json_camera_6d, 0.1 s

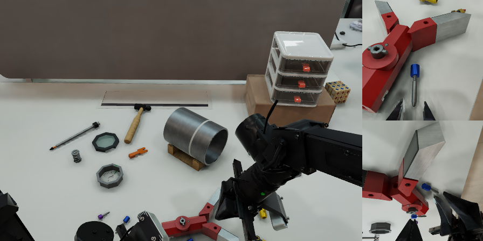R 77 190 588, -50 67 55, -3 61 -79, 0. L -24 271 606, 77 3 63, 52 54 -66, 19. Camera 606, 0 -77 -63
{"right": {"position": [0.077, 0.190, 0.588], "rotation": [0.865, 0.412, 0.285, -0.033, 0.614, -0.788], "gripper": 0.000}, "left": {"position": [-0.024, 0.271, 0.606], "rotation": [0.367, -0.838, -0.403, 0.517, 0.544, -0.661], "gripper": 0.019}}

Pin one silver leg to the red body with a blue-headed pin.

{"right": {"position": [0.077, 0.190, 0.588], "rotation": [0.865, 0.413, 0.285, -0.033, 0.613, -0.789], "gripper": 0.000}, "left": {"position": [-0.013, 0.269, 0.614], "rotation": [0.361, -0.839, -0.408, 0.511, 0.544, -0.666], "gripper": 0.018}}
